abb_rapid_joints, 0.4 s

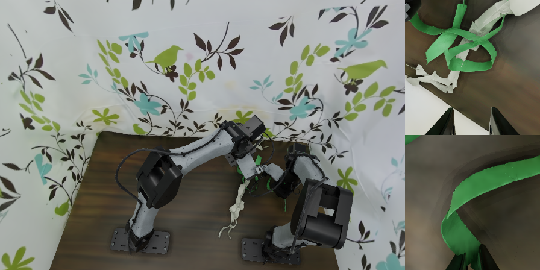R joints -13 88 46 -53 0 -57, 209 -281 29, -7 1 -100, 69 -72 -5, 11. L joints -49 114 99 -56 0 99, 299 -117 131, 21 -25 -94, -49 81 -32, 30. Camera -110 17 898, 55 2 -84, 7 -100 2
T_ROB_R: MoveAbsJ [-13.5,87.6,46.3,-52.9,0.4,-57.5], vmax, fine, tool0;
T_ROB_R: g_MoveTo 11.2;
T_ROB_L: MoveAbsJ [-49.0,113.7,98.7,-55.8,0.4,99.4], vmax, fine, tool0;
T_ROB_L: g_MoveTo 29.7;

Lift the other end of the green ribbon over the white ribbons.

T_ROB_R: MoveAbsJ [-17.3,91.4,53.2,-57.6,-3.0,-40.6], vmax, fine, tool0;
T_ROB_R: g_MoveTo 0.0;
T_ROB_L: MoveAbsJ [-49.1,114.5,99.4,-56.0,0.2,99.8], vmax, fine, tool0;
T_ROB_L: g_MoveTo 30.4;
